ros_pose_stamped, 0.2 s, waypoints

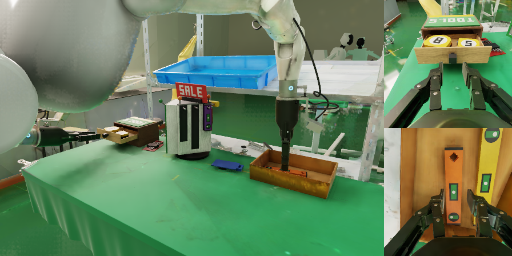R 454 -384 40, 1 -7 -100, -99 -16 0, 38. L 255 350 83, 97 -8 -24, -9 -100 -1, 33. Camera -435 -534 422, 82 49 -28, 51 -86 0
right_pose: {position: {x: 0.4544, y: -0.3843, z: 0.0396}, orientation: {x: 0.759, y: -0.650, z: 0.026, w: 0.021}}
right_gripper: {position: 0.0376}
left_pose: {position: {x: 0.2546, y: 0.3499, z: 0.0835}, orientation: {x: 0.786, y: -0.038, z: 0.617, w: 0.023}}
left_gripper: {position: 0.0326}

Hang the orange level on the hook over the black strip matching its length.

right_pose: {position: {x: 0.4548, y: -0.3835, z: 0.0330}, orientation: {x: 0.760, y: -0.649, z: 0.027, w: 0.021}}
right_gripper: {position: 0.0380}
left_pose: {position: {x: 0.2547, y: 0.3500, z: 0.0836}, orientation: {x: 0.786, y: -0.038, z: 0.617, w: 0.023}}
left_gripper: {position: 0.0338}
